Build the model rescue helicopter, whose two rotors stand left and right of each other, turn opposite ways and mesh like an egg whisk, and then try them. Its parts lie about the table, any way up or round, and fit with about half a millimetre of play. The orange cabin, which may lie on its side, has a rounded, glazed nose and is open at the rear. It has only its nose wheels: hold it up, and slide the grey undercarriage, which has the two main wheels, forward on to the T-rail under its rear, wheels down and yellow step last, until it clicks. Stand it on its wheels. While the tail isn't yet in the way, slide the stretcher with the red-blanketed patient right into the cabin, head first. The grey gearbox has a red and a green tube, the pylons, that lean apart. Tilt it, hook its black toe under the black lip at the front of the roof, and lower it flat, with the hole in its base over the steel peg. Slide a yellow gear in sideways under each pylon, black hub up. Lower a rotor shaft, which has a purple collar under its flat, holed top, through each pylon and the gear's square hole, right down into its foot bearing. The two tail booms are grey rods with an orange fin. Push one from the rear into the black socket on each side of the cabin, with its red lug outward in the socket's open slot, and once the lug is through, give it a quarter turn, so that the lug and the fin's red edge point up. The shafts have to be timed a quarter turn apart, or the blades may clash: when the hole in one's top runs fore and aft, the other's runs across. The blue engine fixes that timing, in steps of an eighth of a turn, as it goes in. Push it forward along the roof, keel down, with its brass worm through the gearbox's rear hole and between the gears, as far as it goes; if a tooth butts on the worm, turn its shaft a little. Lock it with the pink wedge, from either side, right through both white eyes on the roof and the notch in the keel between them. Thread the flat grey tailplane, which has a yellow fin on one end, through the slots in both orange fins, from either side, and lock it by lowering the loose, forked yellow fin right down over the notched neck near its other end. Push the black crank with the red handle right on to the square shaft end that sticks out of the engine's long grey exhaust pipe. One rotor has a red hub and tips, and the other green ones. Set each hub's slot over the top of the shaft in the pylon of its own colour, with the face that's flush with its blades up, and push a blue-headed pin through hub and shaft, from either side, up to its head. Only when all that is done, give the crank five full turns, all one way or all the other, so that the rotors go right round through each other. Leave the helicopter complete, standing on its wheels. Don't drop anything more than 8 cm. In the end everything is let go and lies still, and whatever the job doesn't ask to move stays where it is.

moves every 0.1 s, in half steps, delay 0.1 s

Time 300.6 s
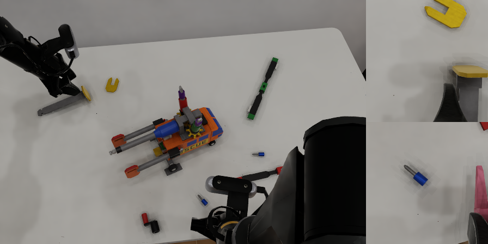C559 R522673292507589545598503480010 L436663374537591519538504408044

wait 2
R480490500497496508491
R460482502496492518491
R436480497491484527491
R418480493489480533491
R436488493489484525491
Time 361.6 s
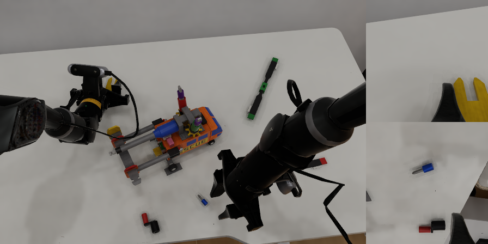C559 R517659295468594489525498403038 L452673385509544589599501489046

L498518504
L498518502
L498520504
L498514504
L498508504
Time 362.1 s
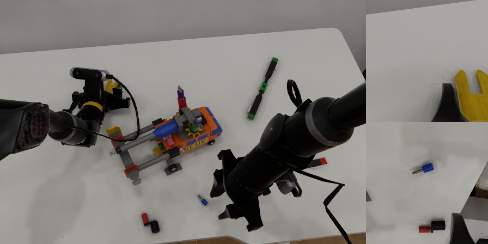C559 R517659295468594489525498403038 L452676385509544589599501489046

L498504504
L498500504
L498502504
L498502502
hold
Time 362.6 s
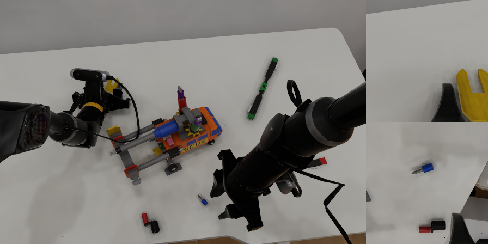C559 R517659295468594489525498403038 L452676385510543590599502489046

hold
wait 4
L498502500
L498504500500498498500
L500504500
hold
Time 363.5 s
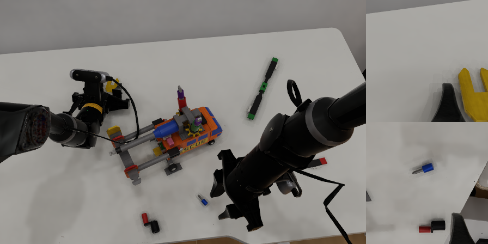C559 R517659295468594489525498403038 L451677385510543590599501489046

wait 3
L500502498
L502504498
L502504498500500500473
L500504500498500500473
L500504498498500500486
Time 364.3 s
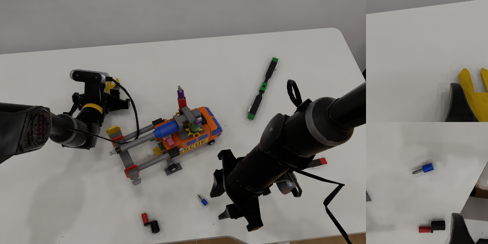C559 R517659295468594489525498403038 L451676385510542590599501489030

L500504498498500500490
L502504498498500500490
L500504498498500500490
L500486498
L500468498
L500450498
L502434502
L502446504
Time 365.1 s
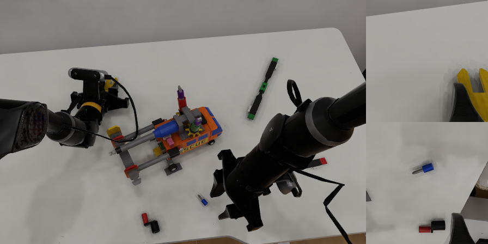C559 R517659295468594489525498403038 L451671385510543590599501489030

L502466502
L502484500
L502492498
L502492500
L502490500
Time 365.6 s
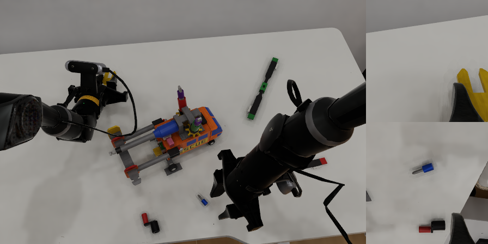C559 R517659295468594489525498403038 L451669385510543590599501489030

L502492500
L502492502
L500496500
hold
hold
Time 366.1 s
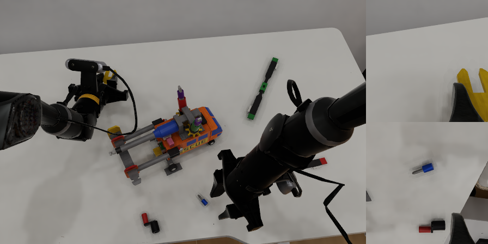C559 R517659295468594489525498403038 L452668385510543590599501489030

hold
hold
L500472500498498500490
L502444498494498497490
L509420489483496490490
L516410482473492485490
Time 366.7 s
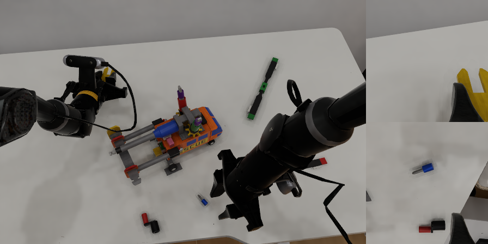C559 R517659295468594489525498403038 L452658384509548587600498490030

L521426468464490480490
L524448458458490478490
L525470448454488477490
L526482442454488479490
L527486436454488481490
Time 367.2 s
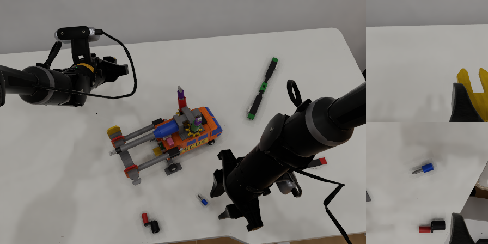C559 R517659295468594489525498403038 L456648378511567574599484500030

L527486432454488481490
L528486428454488483490
L528488424454488483490
L529490419453486485490
L529490415453490489490
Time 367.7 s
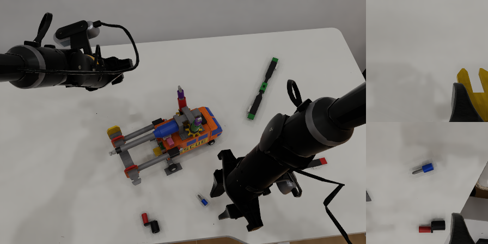C559 R517659295468594489525498403038 L462644363515586548594473519030

L527488412453492491490
L527488410453490491490
L518492440469492493490
L518492440469492493490
L519490432464494494490
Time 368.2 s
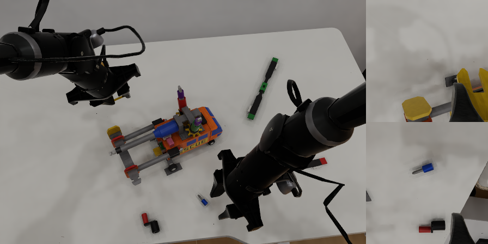C559 R517659295468594489525498403038 L466642348518595525592474531030

L516492441470494495490
L519490436466494496490
L521488432464494496490
L516490443470496497490
L517490437466496496490
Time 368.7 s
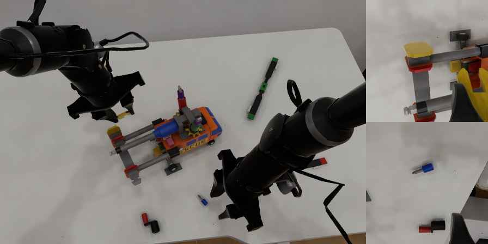C559 R517659295468594489525498403038 L470641336520598505590480539030

L519492430464494496490
L514492447472496499490
L515500437466498500490
L516508427460498500490
L512508445468498501490
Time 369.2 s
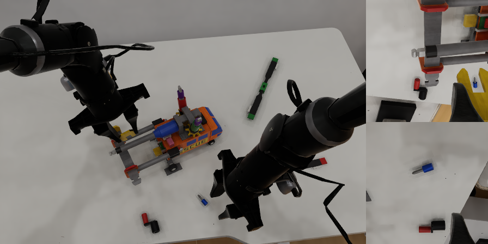C559 R517659295468594489525498403038 L473640322521596483588489545030

L509528451470500501490
L506542458474500503490
L506548458474500503490
L506542460476500503490
L503538472482500502490
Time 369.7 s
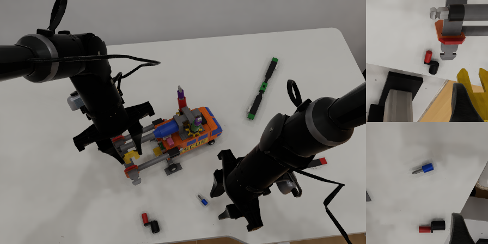C559 R517659295468594489525498403038 L474646315520593469588497547030

L500534482488502501490
L499532486490502501490
L499530490492502501490
L499528492494502501490
L499528494
